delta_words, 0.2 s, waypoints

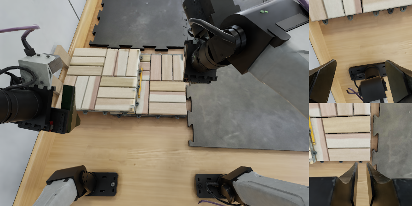R 103 362 237, -3 87 48, 100 7 -6, 15. L -246 353 115, 8 90 42, 98 0 -19, 86. Camera 560, -1 92 40, 100 1 0

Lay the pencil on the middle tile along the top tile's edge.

R right 28 up 16 near 25 tipnear 2 ccw 3 tipright 2 close 1 L right 0 open 1
